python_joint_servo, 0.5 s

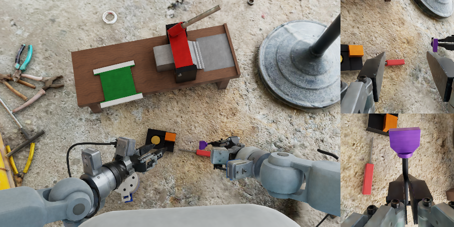R joints -35 23 -56 118 3 -28 -1, 314 -137 182, 45 38 -81, 89 -6 46, 6. L joints 29 -25 68 -122 -85 -12 -16, 295 31 253, 48 -66 -58, -36 -75 56, 45. Camera 104 7 1197, 29 -2 -96, -5 -100 0
right.servo_j([-0.608, 0.403, -0.973, 2.057, 0.049, -0.495, -0.022])
right.gripper.move(0.006)
left.servo_j([0.498, -0.433, 1.185, -2.121, -1.476, -0.203, -0.276])
left.gripper.move(0.045)

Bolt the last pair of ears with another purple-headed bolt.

right.servo_j([-0.622, 0.481, -0.931, 2.045, 0.085, -0.461, 0.059])
right.gripper.move(0.000)
left.servo_j([0.561, -0.487, 1.204, -2.031, -1.346, -0.373, -0.175])
